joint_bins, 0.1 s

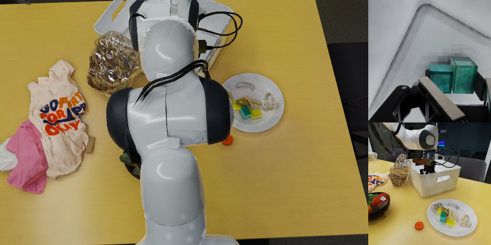R joints -1 32 -7 -95 3 119 -1, 638 -82 44, -15 -1 -99, 14 99 -3, 58. Camera -2 -5 1014, 40 -5 -92, -14 -99 0

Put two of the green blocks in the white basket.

128 128 128 128 128 129 128 52
